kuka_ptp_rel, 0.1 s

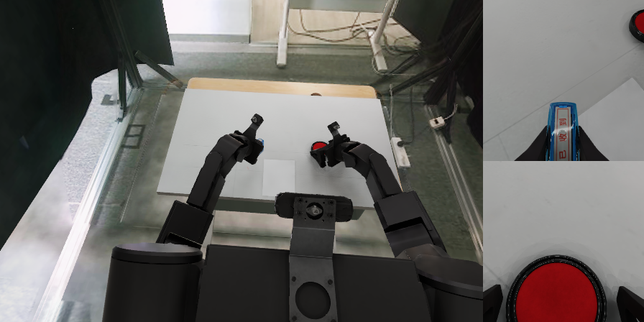R joints -36 18 24 -53 -24 30 30, 606 -162 15, 63 48 -61, 61 -79 0, 85. L joints 25 -8 -18 85 20 -16 -59, 538 69 93, 61 -42 -67, -57 -82 0, 18. Camera -94 75 886, 58 4 -81, 7 -100 0

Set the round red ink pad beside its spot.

R: PTP_REL {A1 -0.02, A2 -0.01, A3 0.00, A4 0.10, A5 -0.10, A6 0.12, A7 0.06}
R: GRIP(43.3)
L: GRIP(0.0)
